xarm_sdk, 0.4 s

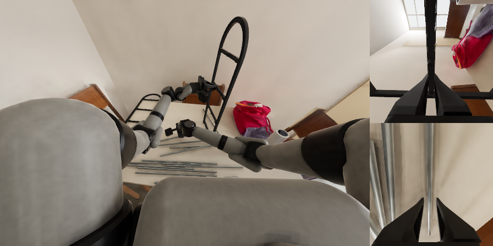R 507 81 19, 21 8 -98, 93 31 22, 27. L 588 -96 339, 15 -99 1, 0 -1 -100, 12. Base. Camera 68 61 599, 69 0 -72, 2 -100 2
right.set_servo_cartesian([506.7, 80.7, 18.6, 167.3, -0.4, 108.5])
right.set_gripper_position(257)
left.set_servo_cartesian([588.2, -96.4, 338.6, -89.6, 0.2, -171.2])
left.set_gripper_position(110)
base.move(0.0, 0.0, 0.0)

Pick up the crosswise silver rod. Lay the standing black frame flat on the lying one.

right.set_servo_cartesian([501.8, 78.0, 42.2, 166.4, -0.3, 109.1])
right.set_gripper_position(265)
left.set_servo_cartesian([588.5, -96.4, 338.7, -89.6, 0.2, -171.2])
left.set_gripper_position(0)
